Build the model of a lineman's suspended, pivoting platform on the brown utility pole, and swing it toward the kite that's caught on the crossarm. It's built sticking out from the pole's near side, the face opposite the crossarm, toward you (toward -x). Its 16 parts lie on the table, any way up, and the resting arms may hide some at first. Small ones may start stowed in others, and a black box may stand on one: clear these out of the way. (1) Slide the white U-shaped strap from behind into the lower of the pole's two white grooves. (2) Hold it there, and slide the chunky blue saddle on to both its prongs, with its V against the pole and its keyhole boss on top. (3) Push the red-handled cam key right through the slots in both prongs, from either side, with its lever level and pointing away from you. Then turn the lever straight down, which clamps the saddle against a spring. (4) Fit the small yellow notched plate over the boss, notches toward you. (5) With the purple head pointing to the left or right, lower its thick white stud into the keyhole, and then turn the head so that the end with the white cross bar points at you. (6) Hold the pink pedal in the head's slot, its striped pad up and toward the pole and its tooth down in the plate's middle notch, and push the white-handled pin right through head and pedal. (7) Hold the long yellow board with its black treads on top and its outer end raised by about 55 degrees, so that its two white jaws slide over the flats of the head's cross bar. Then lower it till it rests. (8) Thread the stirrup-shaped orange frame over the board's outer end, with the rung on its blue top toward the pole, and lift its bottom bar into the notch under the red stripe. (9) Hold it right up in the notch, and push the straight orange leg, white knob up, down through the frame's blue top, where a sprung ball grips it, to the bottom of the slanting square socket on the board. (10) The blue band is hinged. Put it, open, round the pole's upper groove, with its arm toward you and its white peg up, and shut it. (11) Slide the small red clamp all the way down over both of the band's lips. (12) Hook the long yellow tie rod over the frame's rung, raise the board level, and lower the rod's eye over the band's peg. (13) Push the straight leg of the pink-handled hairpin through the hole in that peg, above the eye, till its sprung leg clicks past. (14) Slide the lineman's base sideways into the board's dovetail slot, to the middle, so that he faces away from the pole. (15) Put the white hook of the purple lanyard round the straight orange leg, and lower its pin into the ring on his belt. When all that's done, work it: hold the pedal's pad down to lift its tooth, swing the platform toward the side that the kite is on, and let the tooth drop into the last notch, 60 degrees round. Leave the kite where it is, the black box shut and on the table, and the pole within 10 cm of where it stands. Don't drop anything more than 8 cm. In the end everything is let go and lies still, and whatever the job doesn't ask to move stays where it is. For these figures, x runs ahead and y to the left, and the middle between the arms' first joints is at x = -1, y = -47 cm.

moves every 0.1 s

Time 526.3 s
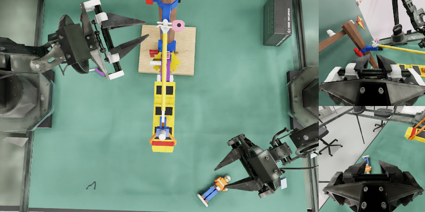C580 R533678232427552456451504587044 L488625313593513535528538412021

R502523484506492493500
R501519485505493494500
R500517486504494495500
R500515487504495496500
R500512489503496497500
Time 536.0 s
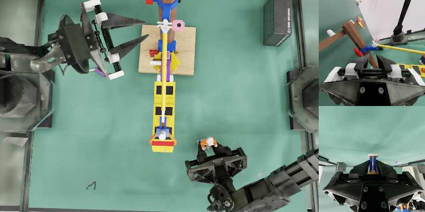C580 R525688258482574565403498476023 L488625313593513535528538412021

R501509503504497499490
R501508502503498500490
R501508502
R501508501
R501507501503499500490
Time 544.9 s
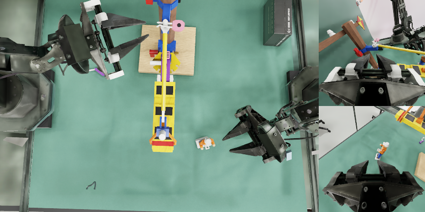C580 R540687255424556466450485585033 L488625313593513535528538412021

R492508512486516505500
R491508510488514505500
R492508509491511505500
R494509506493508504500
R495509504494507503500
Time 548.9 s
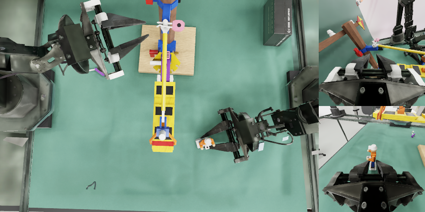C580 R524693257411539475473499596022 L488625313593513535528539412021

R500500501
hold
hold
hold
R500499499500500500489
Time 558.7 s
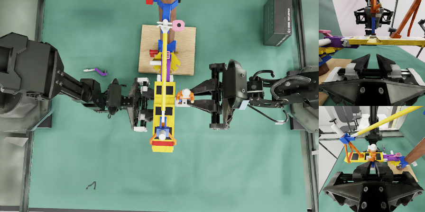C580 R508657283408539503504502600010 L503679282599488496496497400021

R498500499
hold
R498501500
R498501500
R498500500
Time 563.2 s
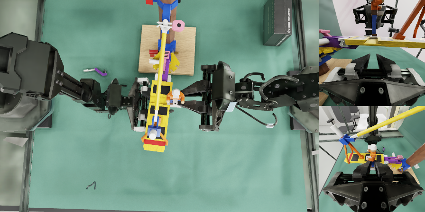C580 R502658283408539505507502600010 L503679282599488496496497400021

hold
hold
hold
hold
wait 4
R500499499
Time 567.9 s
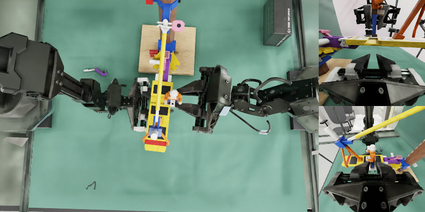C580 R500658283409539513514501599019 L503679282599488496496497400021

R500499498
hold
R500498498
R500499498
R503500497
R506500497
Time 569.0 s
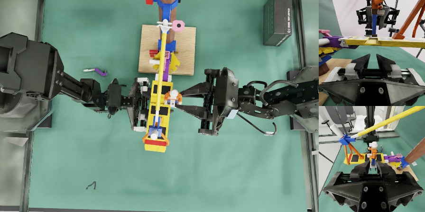C580 R503658282408538512513500599019 L503679282599488496496497400021

R514506499500499499500
R510506500
R509508501
R508509502
R507508502
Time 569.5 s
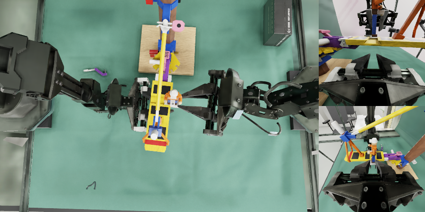C580 R506659282408537511512500599019 L503679282599488496496497400021

R506510502500499498500
R504513501
R504512502
R505512503501500497486
R505510504501500498486
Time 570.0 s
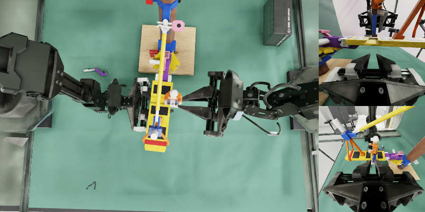C580 R506660281408537510510501599007 L503679282599488496496497400021

R505509504500500498494
R504509504
R504508505
R503507504
R503505502
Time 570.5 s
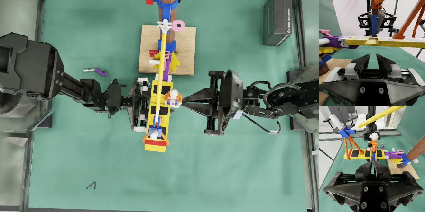C580 R507662282408539510511500599001 L503679282599488496496497400021

R502503501
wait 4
R498499500
R496500501
R495500502
R493498501
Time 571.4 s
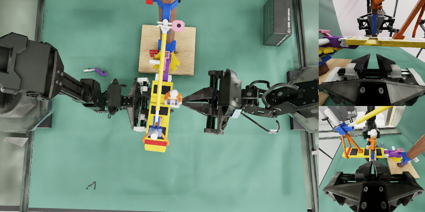C580 R507664282409540510511500599001 L503679282599488496496497400021

R492496501
R491495500
R490494501
R490494500
R490494501500501501505
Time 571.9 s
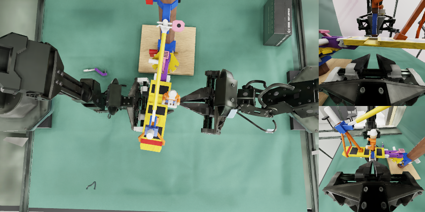C580 R505664282409541510510500599001 L503679282599488496496497400021

R491494501500501501505
R490493501
R490493501
R490493502
R490494502
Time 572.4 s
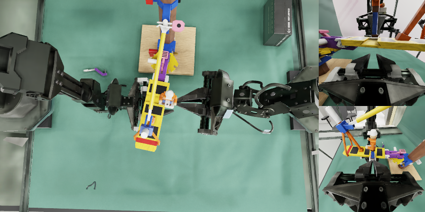C580 R503664282409541510511500599001 L503679282599488496496497400021

R490494502
R489494503500502502500
R491493503
R493494503
R494494503
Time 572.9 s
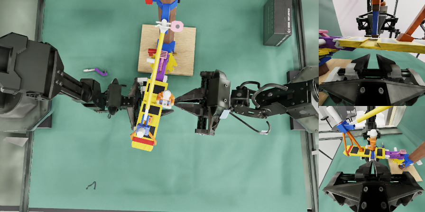C580 R502664282409541510511501599001 L503679282599488496496497400021

R494494503
R494494503
R494493503
R494493503
R494494503
R494493503
R494493503
R494494503
R494494503
R494493503
R494494503
R494493503
R494494503
R494493502
R494494503
R496494502
R497493502
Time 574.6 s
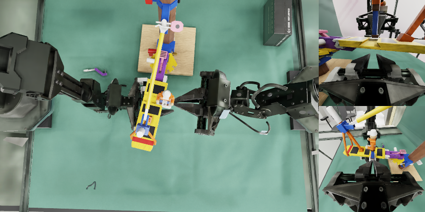C580 R502664282409541510512501599001 L503679282599488496496497400021

R498492501500500502500
R500494502
R501493501
R502493502
R503493502
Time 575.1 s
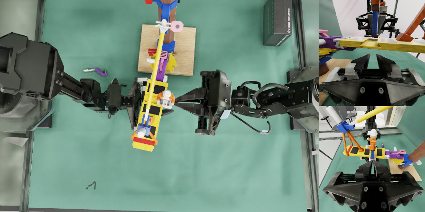C580 R502664282409541510511500599001 L503679282599488496496497400021

R503492502
R504493501
R504493501
R504494501
R504493500
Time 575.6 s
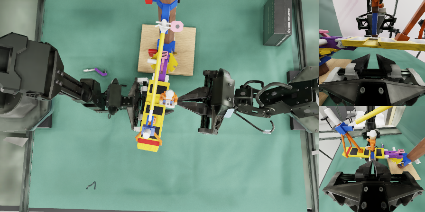C580 R504663283409541510512501599001 L503679282599488496496497400021

R504493500
R504494500
R503493499
R504493500
R504493499
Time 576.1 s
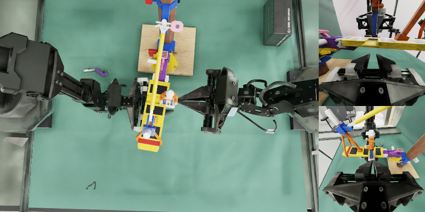C580 R506663283409541511512501599001 L503679282599488496496497400021

R504493498
R504494498
R504494498
R504494498
R504494497
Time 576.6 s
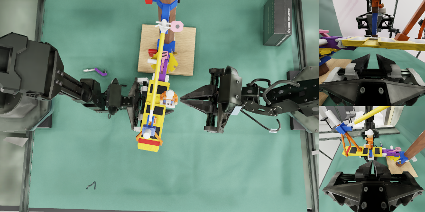C580 R507663284409541511513501599001 L503679282599488496496497400021

R503494497
R502495497
R501495496
R500495496
R500495496
R500495496
R500496497
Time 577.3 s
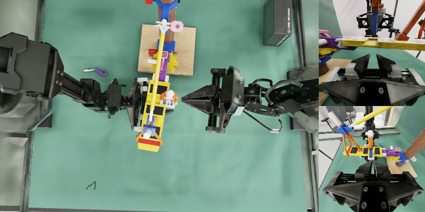C580 R508662283409540511512501599001 L503679282599488496496497400021

R500498498
hold
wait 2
R497500499500501501500
R495500498
R494501497501502502500
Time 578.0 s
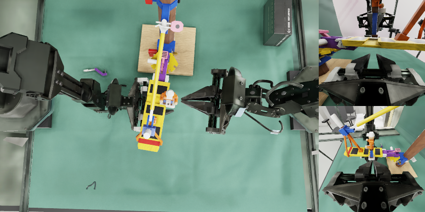C580 R508661283408538512513501599001 L503679282599488496496497400021

R492500498501503502500
R490498497501503503500
R489497498500503503500
R489499499500502503500
R490498500
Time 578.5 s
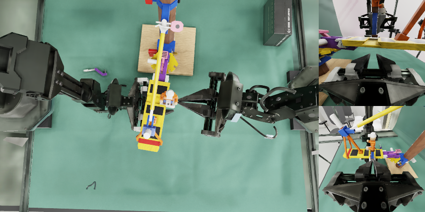C580 R505661282408535515516499599001 L503679282599488496496497400021

R491498501
R491498501
R491499501
R492498501
R492499503
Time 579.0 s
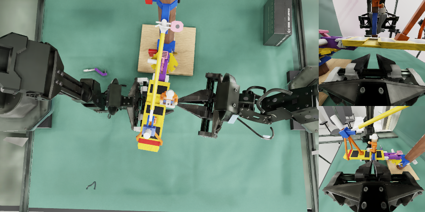C580 R503661281407535515516499599001 L503679282599488496496497400021

R492498503
R493499504
R493498504
R493499504
R493499504
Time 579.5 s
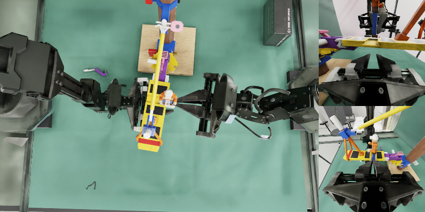C580 R502661281407535515515499599001 L503679282599488496496497400021

R493499504
R493498504
R494498504
R494498504
R495499504
R495498504
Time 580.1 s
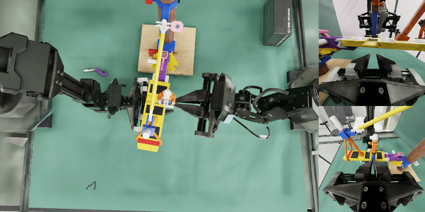C580 R501661282407535515515499599001 L503679282599488496496497400021

R495499504
R497499503
R498499502
hold
hold
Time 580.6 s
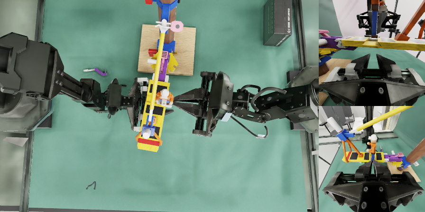C580 R500661282407535515516500599001 L503679282599488496496497400021

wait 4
R499500500
R497499500
R496499501
R496500501
R496499502
R496500501
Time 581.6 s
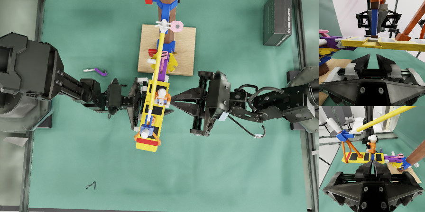C580 R499661283407534516516500599001 L503679282599488496496497400021

R497500500
R496501500
R497499500
hold
hold
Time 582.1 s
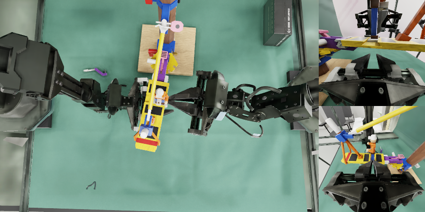C580 R498661283407534515516500599001 L503679282599488496496497400021

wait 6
R499500500
R498500500
R497500500
R496500501
R496501501
R496501501
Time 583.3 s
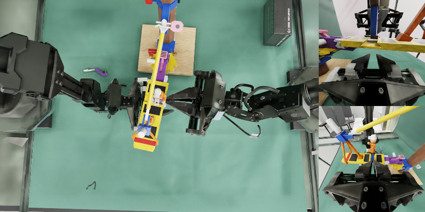C580 R496660283407534515516500599001 L503679282599488496496497400021

R496501501
R496500502
R496501501
R496500501
R497501501
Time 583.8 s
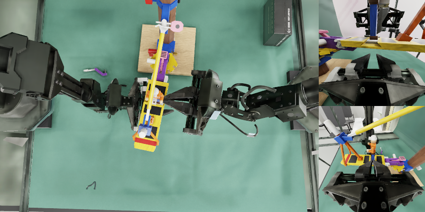C580 R495660283407534515516500599001 L503679282599488496496497400021

hold
hold
hold
R500502501
hold
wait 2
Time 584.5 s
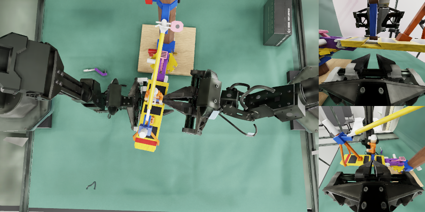C580 R495660283407534515516500599001 L503679282599488496496497400021

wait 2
R512500497 L491501500500501507500
R523498494 L483502501500501514500
R530489491499500503522 L475502503500502519505
R531482487499499505522 L471503506500501522505
R521474485498498511513 L468504509500500523500
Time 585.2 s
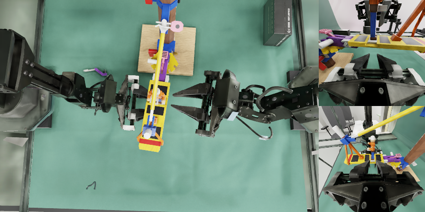C580 R502656282406530516517502598022 L495680283599511494494497400025

R512470485497498516500 L467505509500500523500
R505468484497498519500 L465505511501500523500
R502466484497498521500 L464506513502499524500
R502466483497498521500 L463507515503498524500
R502468483498497521500 L462508516503497524500
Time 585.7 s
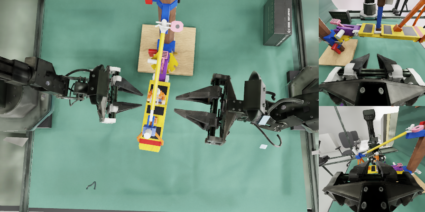C580 R503640277401501514514514598023 L479681288589545495496499400025

R501470483498497521500 L461509519503496524500
R500470483498498521500 L461509520504495523500
R499468482498498521500 L459508521506495523500
R499466482497498521500 L459507520506496523500
R499477486498498514500 L471505514504497516500
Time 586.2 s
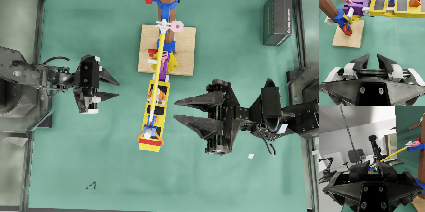C580 R502626272405471514507522597023 L463682295571570505501506400025

R499477486498498514500 L472508516504495516500
R499474485498498516500 L469510519504493518500
R500480487498498513500 L476509516503494514500
R500481487498498512500 L475507516503493515500
R500479487498498513500 L470508518503493518500
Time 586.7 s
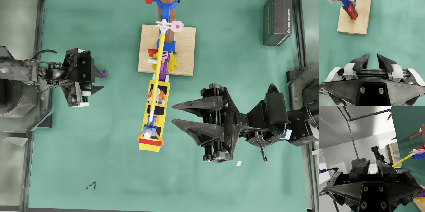C580 R502617268413453514502526597023 L450685302553583515507513401025

R500484489499498510500 L477506514502494514500
R501488489499498508500 L479504514502494513500
R500489491499499507500 L479503513503494514500
R501489491499499506500 L481502513503494513500
R501493492500498504500 L485501512502495511500
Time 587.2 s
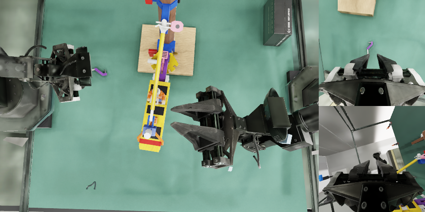C580 R501611266419443515498528596023 L439687307534592522512518402025

R501497493 L488501511501495510500
R501499494 L490500510501495509500
R501501496 L493500508501496507500
R501500496 L496500506501498505500
R500501495 L497500506501498505500
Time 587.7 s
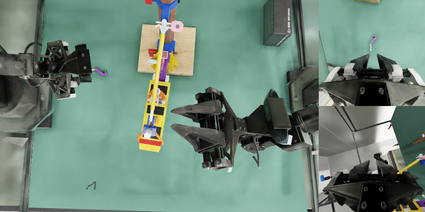C580 R501611265420442514497528596023 L433687309523594524515521403025

R501501497 L497499506501497505500
R500500498 L497500506501497505500
L497500506500497505500
L498500505500497504500
L501500504500498503500
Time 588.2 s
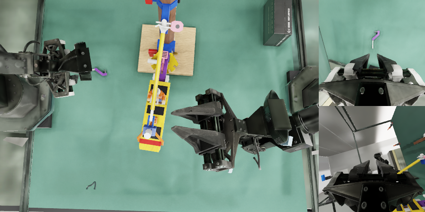C580 R501611265420442513496527596023 L431687311518595526516523404025

L503500503
L504500503
L504500503
L504500503
L502500502
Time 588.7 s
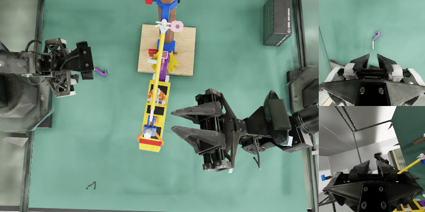C580 R501611265420442513496527596023 L431687311516595526516523404025

hold
hold
hold
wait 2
L502507502500500498500
L503515504
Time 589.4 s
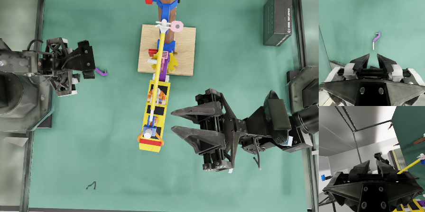C580 R501611265420442513496527596023 L433688312517595526517523404025

L502520505500500498500
L498521504
L497517502500501499500
L495515501
L496514500
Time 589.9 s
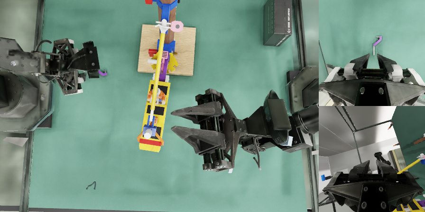C580 R501611265420442513496527596023 L435694314520594526517523404025

L495513500
L495512500
L494509499
L495509499
L495510499
